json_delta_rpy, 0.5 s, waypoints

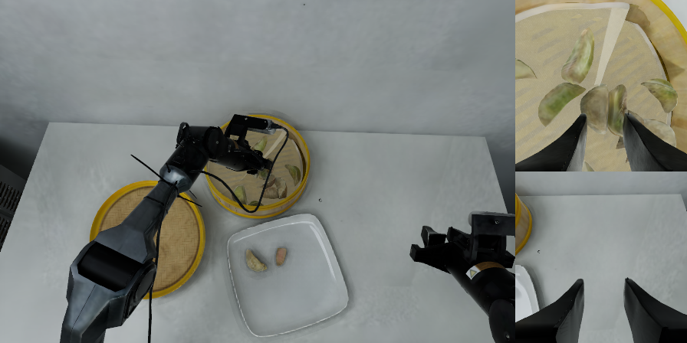R 304 -310 212, 68 -5 -74, -6 -100 1, 37. L 506 17 72, 24 -41 -88, -37 -88 31, 32. Camera 149 0 777, 43 1 -90, 2 -100 -1

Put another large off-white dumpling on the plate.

{"right": {"position": {"x": 0.0, "y": 0.1, "z": 0.2}, "rotation": {"roll": 0.1, "pitch": -0.1, "yaw": 0.0}, "grip": 0.37}, "left": {"position": {"x": 5.7, "y": 2.7, "z": -28.8}, "rotation": {"roll": 0.9, "pitch": -2.5, "yaw": -0.6}}}
